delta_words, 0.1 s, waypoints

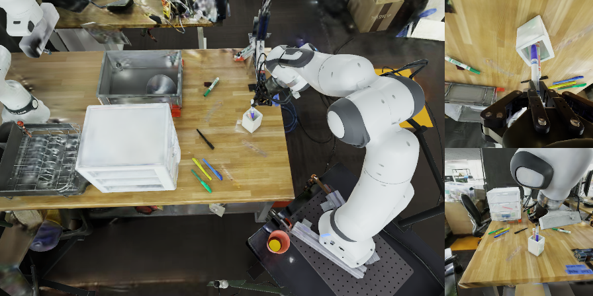R 152 1052 741, -54 84 -10, 19 0 -98, 14. Camera 1229, 1 90 44, 100 -1 0

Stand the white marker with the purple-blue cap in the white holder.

R right 6 down 42 away 6 tipaway 1 tipright 1 close 14
